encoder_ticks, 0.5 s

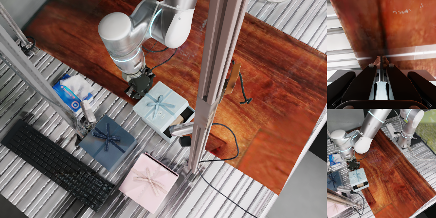R joints 15 -39 -4 97 21 48 93, 649 82 41, 1 21 -98, -99 11 1, 0. Camera 986 424 1370, -24 -18 -95, -60 80 0
2218,1604,2007,3152,2287,2589,3110,0

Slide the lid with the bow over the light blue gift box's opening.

2244,1623,2007,3146,2277,2574,3145,0
